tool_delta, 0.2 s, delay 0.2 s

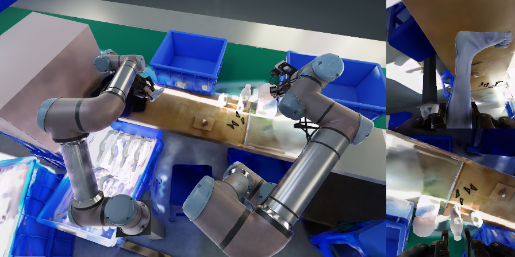R 353 649 579, -3 88 47, -100 -1 -6, 24. L -229 854 760, 73 56 -39, 54 -12 83, 37. Camera 1066, -1 85 53, 100 1 0

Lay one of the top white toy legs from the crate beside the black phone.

R500500500500500500501 L499506502500499498483
